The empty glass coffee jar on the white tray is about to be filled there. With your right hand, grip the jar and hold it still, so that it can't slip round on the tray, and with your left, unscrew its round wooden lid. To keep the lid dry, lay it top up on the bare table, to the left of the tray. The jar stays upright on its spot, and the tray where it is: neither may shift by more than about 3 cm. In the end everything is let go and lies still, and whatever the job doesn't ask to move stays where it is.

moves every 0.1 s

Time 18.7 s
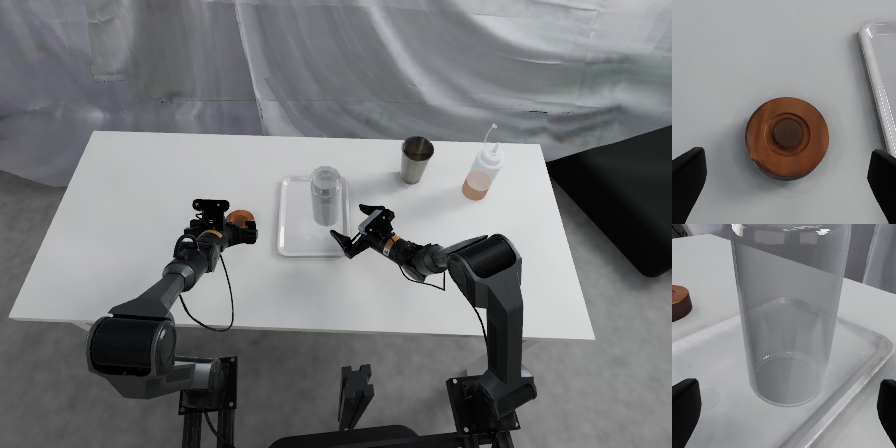C560 R510719382432529568571499571099 L437713376504569572600500494098

L501498498
L501498498
L501498499
L501499499
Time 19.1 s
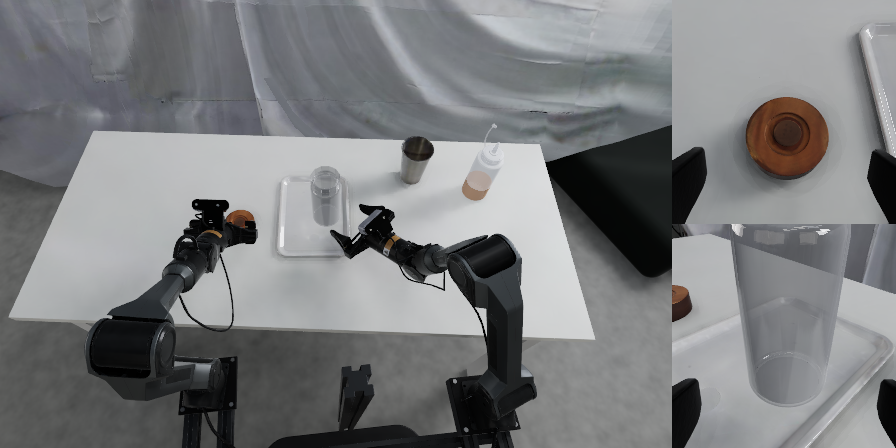C560 R510719382432529568571499571099 L437713376504569572600500495098

hold
hold
hold
hold
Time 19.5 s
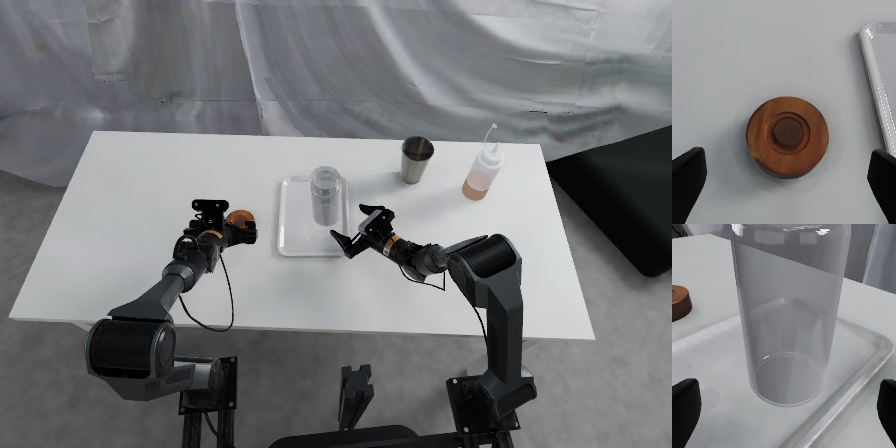C560 R510719382432529568571499571099 L437713376504569572600500495098

hold
hold
hold
hold
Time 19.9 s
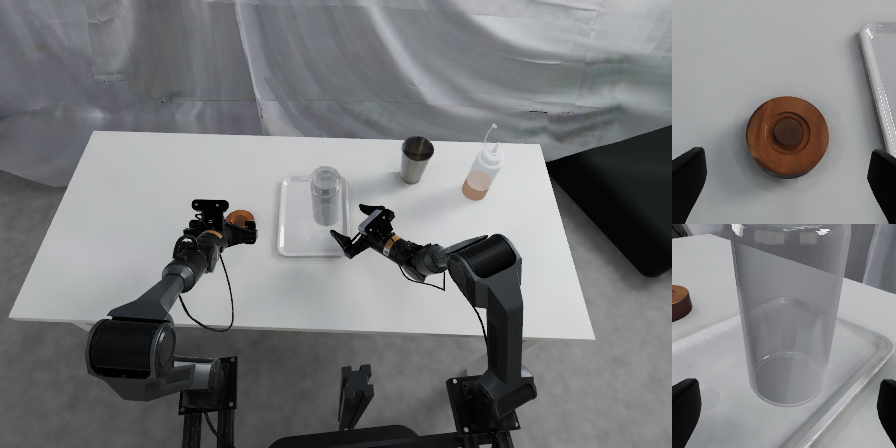C560 R510719382432529568571499571099 L437713376504569572600500495098

done
